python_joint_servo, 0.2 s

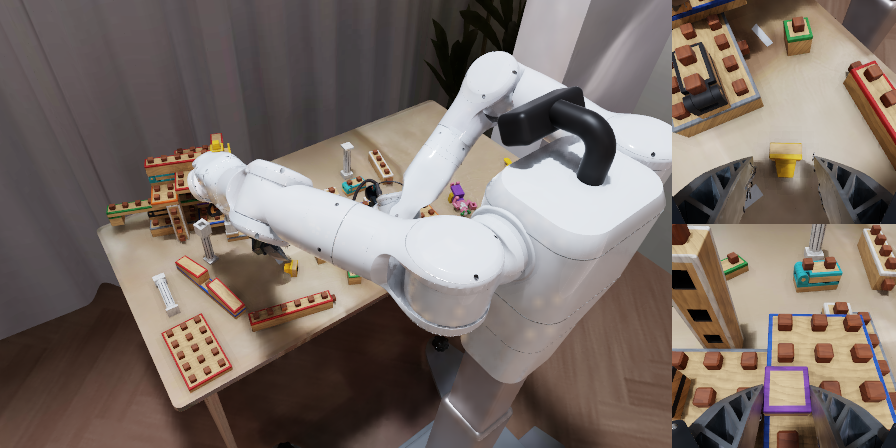R joints 2 -85 -43 -100 144 -40 -68, 449 -32 62, 69 -18 -71, -24 -97 1, 31. L joints 1 -65 48 -41 -55 -41 -74, 469 195 83, -30 -40 -87, -79 61 0, 43. Camera -238 542 957, 57 -40 -71, -58 -82 0
right.servo_j([0.031, -1.481, -0.748, -1.744, 2.521, -0.706, -1.183])
right.gripper.move(0.031)
left.servo_j([0.020, -1.142, 0.836, -0.708, -0.966, -0.721, -1.299])
left.gripper.move(0.043)

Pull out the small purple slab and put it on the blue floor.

right.servo_j([0.031, -1.481, -0.749, -1.744, 2.521, -0.708, -1.183])
right.gripper.move(0.000)
left.gripper.move(0.045)
